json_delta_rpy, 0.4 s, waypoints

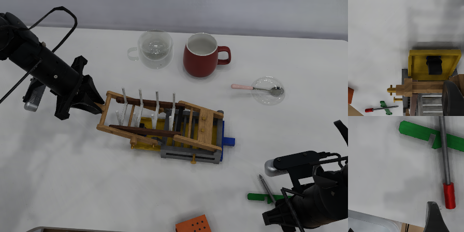R 191 -226 75, 13 4 -99, 25 -97 -1, 34. L 396 171 112, -3 -53 -85, 100 -6 0, 14. Camera 8 -16 694, 54 3 -84, 5 -100 0

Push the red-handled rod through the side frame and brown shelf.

{"right": {"position": {"x": -15.5, "y": -20.1, "z": -11.0}, "rotation": {"roll": -0.1, "pitch": -1.8, "yaw": 7.9}}, "left": {"position": {"x": -0.3, "y": 0.2, "z": -0.2}, "rotation": {"roll": 0.0, "pitch": 0.1, "yaw": 0.1}, "grip": 0.12}}
